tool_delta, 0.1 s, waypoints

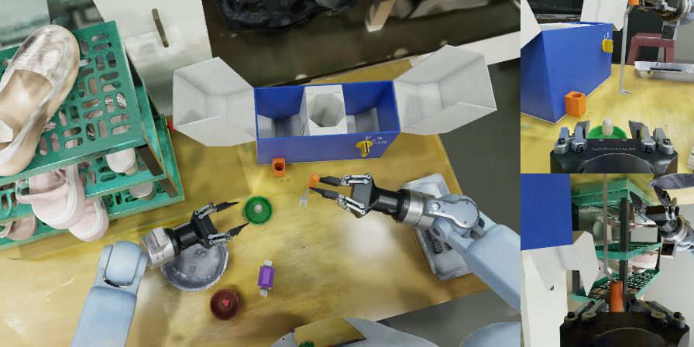R 114 914 237, -97 -7 23, -23 0 -97, 18. L -48 1088 207, 83 35 43, 46 -1 -89, 56. Camera 1178, 0 96 27, 100 0 0

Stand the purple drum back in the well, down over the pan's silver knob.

R501499499500500500482 L543512465500501501501
